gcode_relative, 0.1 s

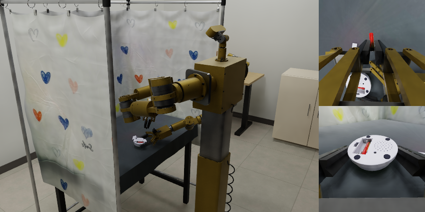R 392 201 19, 58 75 -32, 79 -61 -1, 85. L 430 62 85, 38 -13 -92, -71 -68 -20, 9. Camera -675 1445 875, 55 -76 -34, -81 -59 0

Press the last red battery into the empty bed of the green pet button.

T1 G91 G1 X0.0 Y0.0 Z0.0 A0.0 B0.0 C0.0 S44.4
T2 G91 G1 X0.2 Y14.0 Z3.1 A3.1 B0.1 C-6.9 S3.6
